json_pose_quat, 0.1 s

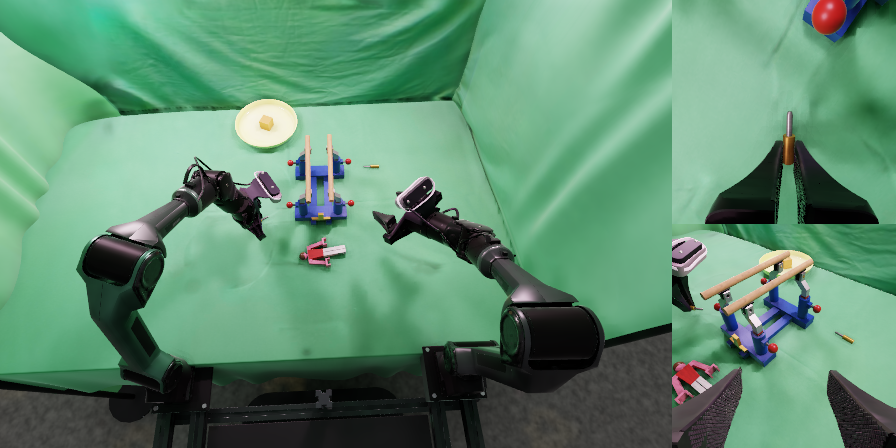R 326 -180 152, 65 57 -51, 66 -75 0, 70. L 355 144 37, 10 -15 -98, -85 -53 0, 9. Camera -89 -36 883, 45 -2 -89, -3 -100 1
{"right": {"position": [0.326, -0.180, 0.152], "rotation": [0.173, -0.813, -0.305, -0.466], "gripper": 0.070}, "left": {"position": [0.355, 0.144, 0.037], "rotation": [0.041, 0.871, -0.484, 0.077], "gripper": 0.009}}

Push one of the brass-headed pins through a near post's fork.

{"right": {"position": [0.326, -0.180, 0.153]}, "left": {"position": [0.366, 0.126, 0.061], "rotation": [-0.011, 0.818, -0.559, 0.132], "gripper": 0.000}}
